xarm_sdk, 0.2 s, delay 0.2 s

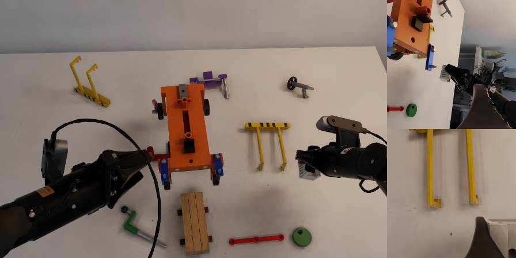R 370 -249 110, 48 20 -86, -10 -95 -28, 36. L 262 105 320, 58 -72 -38, 13 -38 92, 43. Camera 15 26 813, 54 -2 -84, -3 -100 0
right.set_servo_cartesian([370.0, -249.1, 110.3, -161.7, -25.7, -14.2])
right.set_gripper_position(304)
left.set_servo_cartesian([262.1, 104.7, 320.2, 112.6, -7.6, 36.0])
left.set_gripper_position(367)

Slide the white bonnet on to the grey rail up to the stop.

right.set_servo_cartesian([341.2, -207.7, 150.5, -146.1, -17.4, -31.9])
right.set_gripper_position(0)
left.set_servo_cartesian([257.8, 41.5, 340.5, 116.9, 8.4, 36.2])
left.set_gripper_position(441)
